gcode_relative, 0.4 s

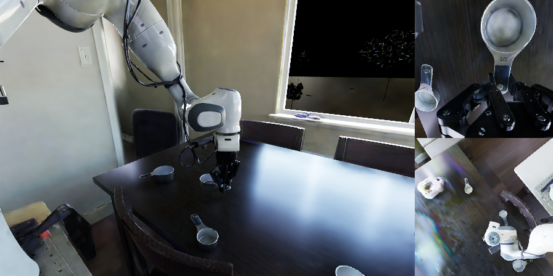R 578 -63 70, -2 0 -100, 100 -9 -2, 26. Camera 69 -423 478, 71 62 -33, 65 -76 -1

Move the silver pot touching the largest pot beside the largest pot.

G91 G1 X-21.3 Y42.5 Z-0.4 A-0.1 B-0.1 C2.4 S0.1
